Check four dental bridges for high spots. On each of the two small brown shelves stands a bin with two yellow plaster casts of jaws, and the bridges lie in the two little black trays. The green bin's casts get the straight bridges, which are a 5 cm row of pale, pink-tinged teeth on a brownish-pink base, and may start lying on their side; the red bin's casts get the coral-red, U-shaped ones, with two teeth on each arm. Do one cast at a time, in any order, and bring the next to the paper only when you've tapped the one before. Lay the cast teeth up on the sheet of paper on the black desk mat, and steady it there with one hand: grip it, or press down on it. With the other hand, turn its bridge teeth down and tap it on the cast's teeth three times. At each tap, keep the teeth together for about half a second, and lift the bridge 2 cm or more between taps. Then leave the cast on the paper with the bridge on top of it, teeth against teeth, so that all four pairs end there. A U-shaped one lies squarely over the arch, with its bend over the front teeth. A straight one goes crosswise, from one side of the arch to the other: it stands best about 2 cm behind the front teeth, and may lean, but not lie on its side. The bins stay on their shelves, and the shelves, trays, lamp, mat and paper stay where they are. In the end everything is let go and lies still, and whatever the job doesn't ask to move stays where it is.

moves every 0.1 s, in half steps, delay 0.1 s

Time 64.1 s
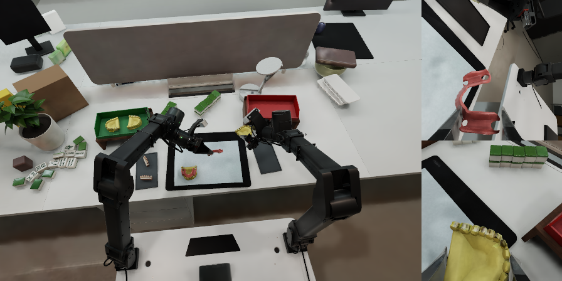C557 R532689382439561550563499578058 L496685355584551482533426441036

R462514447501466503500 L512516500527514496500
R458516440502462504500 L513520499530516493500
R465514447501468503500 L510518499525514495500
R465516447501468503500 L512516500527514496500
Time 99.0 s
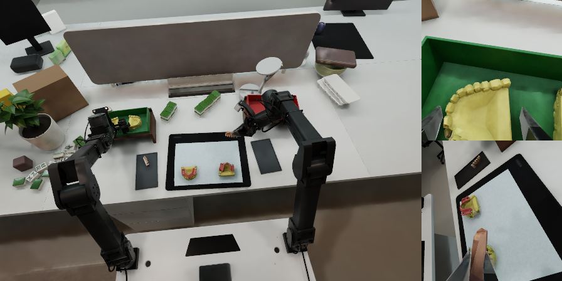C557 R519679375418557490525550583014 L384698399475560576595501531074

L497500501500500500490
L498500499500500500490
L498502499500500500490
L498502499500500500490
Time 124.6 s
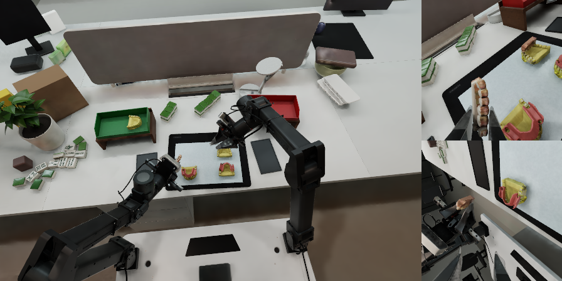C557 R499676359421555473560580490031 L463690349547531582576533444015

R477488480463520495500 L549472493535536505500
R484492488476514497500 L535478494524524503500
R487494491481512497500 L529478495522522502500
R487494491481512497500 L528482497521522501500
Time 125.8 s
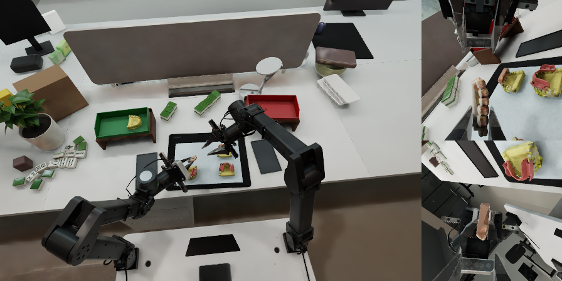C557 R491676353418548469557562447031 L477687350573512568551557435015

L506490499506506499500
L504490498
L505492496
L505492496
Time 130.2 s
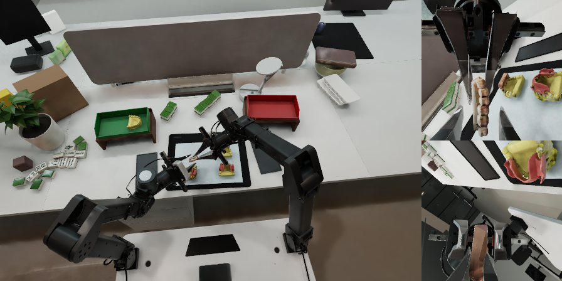C557 R482681350418548470556560443014 L477685349575509566549559436034

R508502510510496499500 L436494492494494498500
R514498516518492502500 L432498506489490498500
R515500514516494501500 L449502510489490498500
R511502512522490502500 L450504515482484495500
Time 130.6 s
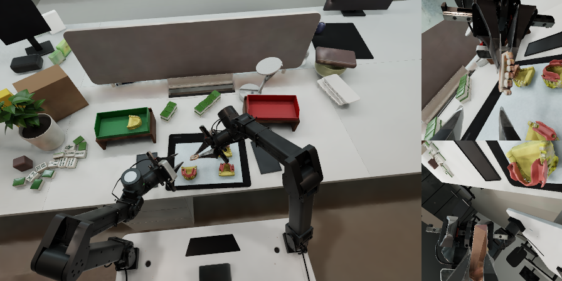C557 R483680351418549471557564448014 L465682349571509570553558438034

R510502514531484503500 L442502524477478492500
R509502513524488503500 L455502521481482493500
R509504513525486502500 L455504526479480492540
R509504515531484503500 L444500536478474490540
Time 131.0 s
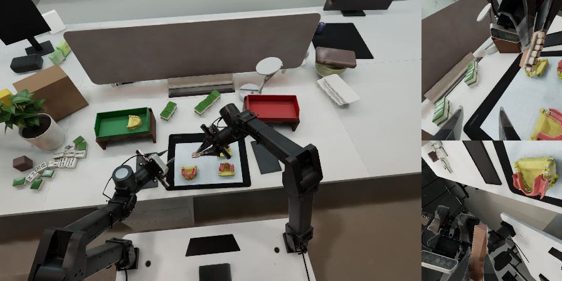C557 R485679353419551471558572463014 L456681353564513576562550439041

R509504513524488503500 L456500529484478492529
R507504514526486504500 L455504530482478491510
R506504516531484503500 L445502541478472490500
R506504513525488502500 L455502533483478494500
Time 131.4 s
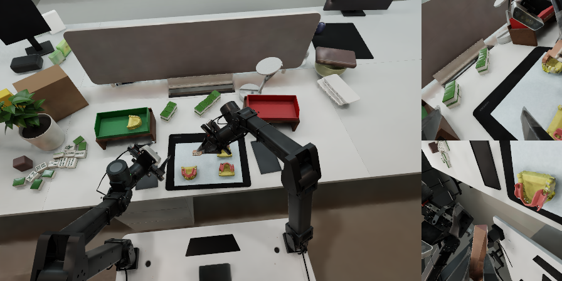C557 R485679355420553473558579481014 L447680359553518583573541445077

R507504514525486502500 L456508531481478493500
R508506517530484505500 L448506540479474489500
R507506514524488503500 L458504532484478492500
R505504515526486504500 L457506534482476491500
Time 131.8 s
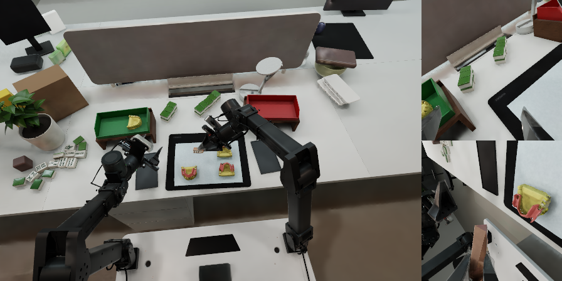C557 R486678357420555474557582500014 L439679365542524588582532452077

R505504518531484503500 L449506543478472490500
R505506515525488502500 L457506534484478492500
R506506516525488502500 L458510532482478491500
R507506519530484505500 L450508544479474489500
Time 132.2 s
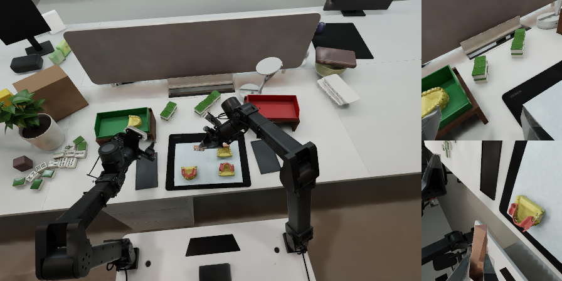C557 R487678359421557476554582518014 L431679372531531590589524461077

R506506516524488503500 L459504535484478492500
R505506515524486503500 L460510534481476493500
R504506517531482503500 L450512544478472490500
R505506515525488502500 L460510534484476492500
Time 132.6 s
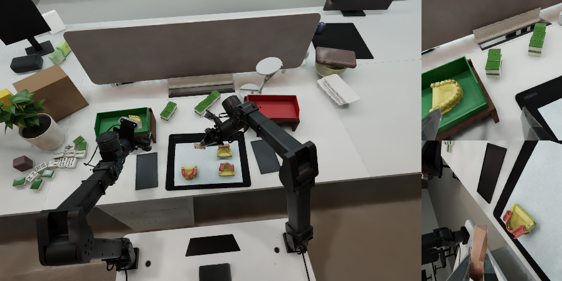C557 R487678362421558478548580536014 L424679380520539590595516472077

R505508515527488503500 L460516534482476491500
R505508518530484505500 L457516541480474490500
R505506515526486504500 L462512533485478493500
R505506515522488502500 L468518527485480493500
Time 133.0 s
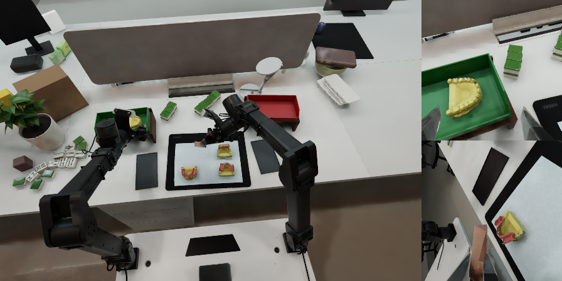C557 R488679363421559481542574552014 L416680388509546588599509485077

R502506515522490502500 L472518529485480493500
R502508515519490503500 L471518527487480494500
R501508513517492504500 L475516520489484495500
R504506509513494501500 L482512513490488496500
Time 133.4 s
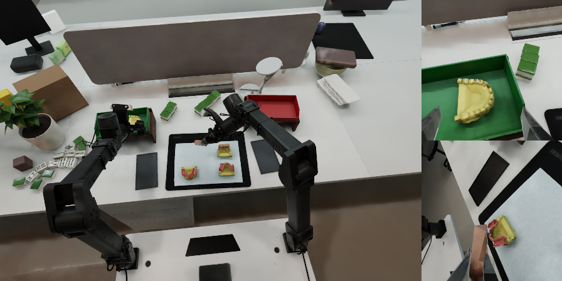C557 R488679365421559482537568563014 L412682393502552585600505495077

R502504508513494501500 L487514509492490497500
R502504511513494501500 L490514508492492497500
R502506511515494502500 L492516509492492497500
R502506511515494502500 L492516509494490498500
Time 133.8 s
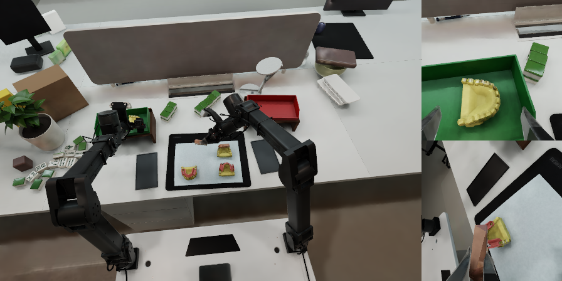C557 R488679366421559483533564570014 L410684396499556583600503499077

R502506511515494502500 L492516509494490498500
R502504511513494501500 L493514507494492498500
R503504507510496499500 L495508504497494498500
R501504506 L497504501
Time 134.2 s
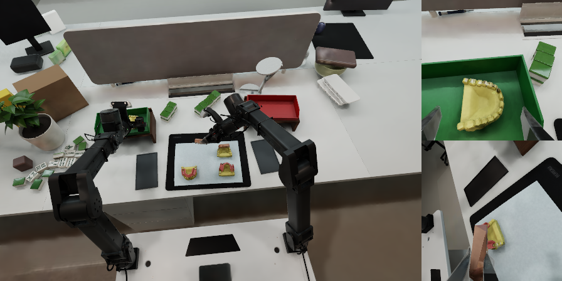C557 R488680367421559485529559576014 L409686397497558582600501503077

R501504506
R502502504
R502502504 L497502501
R501502503 L497502501
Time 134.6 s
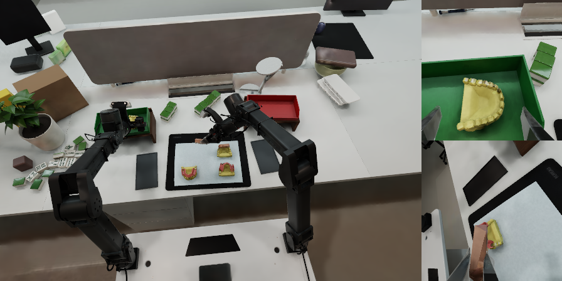C557 R489680367421559485529558577014 L409687397496558581600501504077

R501502503 L498504499
R502502504 L498504499
R501502503 L498504499
R501502503 L498504499
R502502504
R502502504
R501502503
R501502503
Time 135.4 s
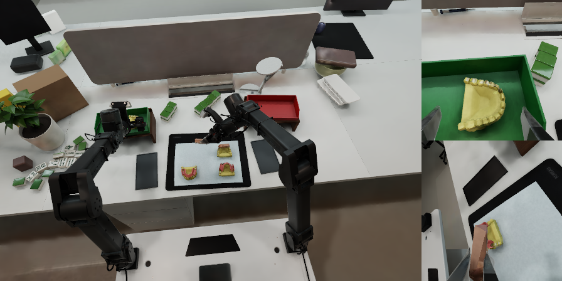C557 R489680367421559485529558577014 L409687397496558581600501505077

R501502503
R501502503
R501502503
R501502503 L499516509
L498534518
L499542523
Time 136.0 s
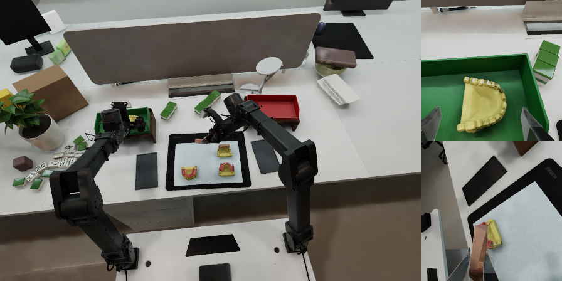C557 R489680367421560485529557577014 L409689398495559581600501505077

L498540525501500498500
L498530522
L498520518
L500504512504500500495
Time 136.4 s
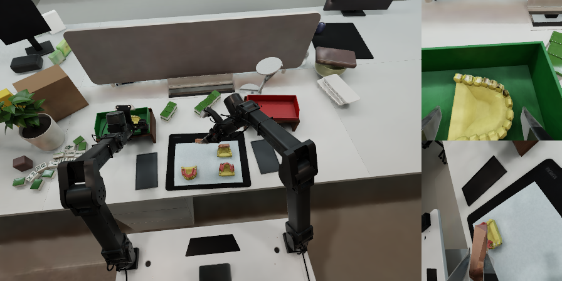C557 R489680367421560486529557577014 L408698402495560580600501505077

L500496507504500500495
L500494504503500499490
L499496502502500501490
L501498503502500501490
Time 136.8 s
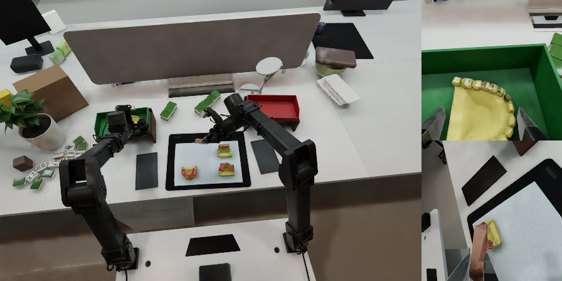C557 R489680367421560486529557577014 L408698403495559580600500505065

L502498501502500501490
L500498500502500501490
L499498502502500501490
L499498502500500500495
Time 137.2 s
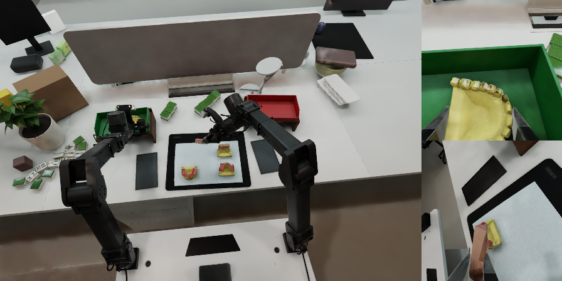C557 R489680367421560486529557577014 L409698403495559580600501505058

L499498502500500500495
L503470495502500501495
L508442488502500501505
L522426483503514499500
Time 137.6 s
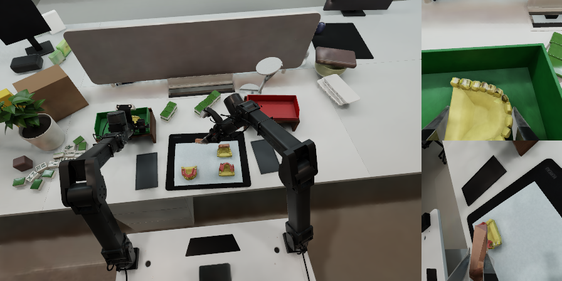C557 R489680367421560486529557577014 L409697402495561579600501506058

L535424482504530500500
L552446474502542501500
L558458468502546501500
L568470468502546501500
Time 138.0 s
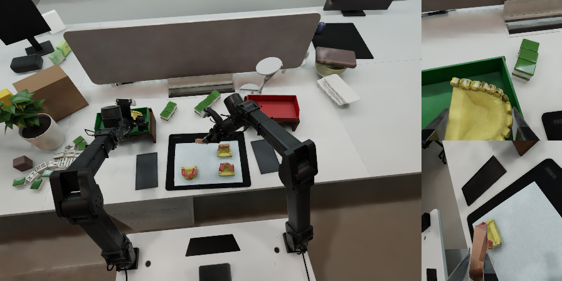C557 R489680368421560486529557577014 L416685398509560580599500488058

L574478466502548501500
L576492466502548501500
L578498464502548501500
L576504466502546501500
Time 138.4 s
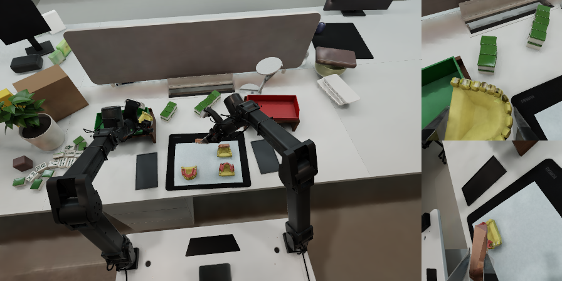C557 R489680368421560486529557577014 L428683393531560574592500461058

L576506466503548499500
L574512466503548499500
L574518466503548499500
L573526468501548498500
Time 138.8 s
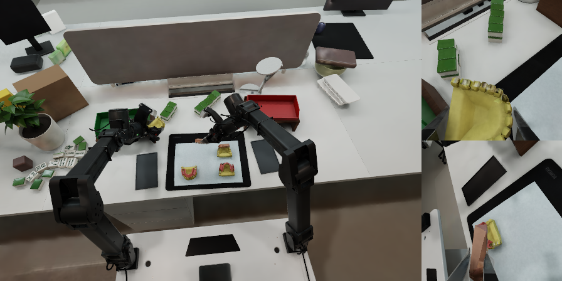C557 R489680368421560486529557577014 L441685387550560563578501437058

L574530466501548498500
L571532467501548498500
L567530469504548498500
L564534470504548498500
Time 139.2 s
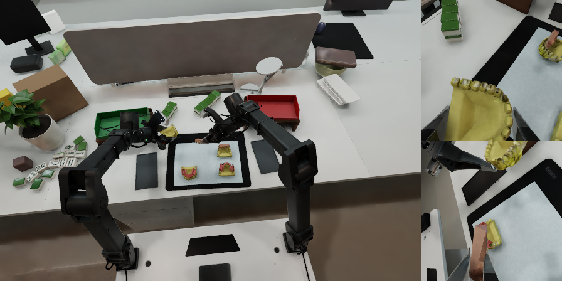C557 R489680368421560486529557577014 L453692382565561546558500418058

L562538470502548497500
L559544471502548497500
L554546471500548496500
R488516504512492503500 L546550472500546496500
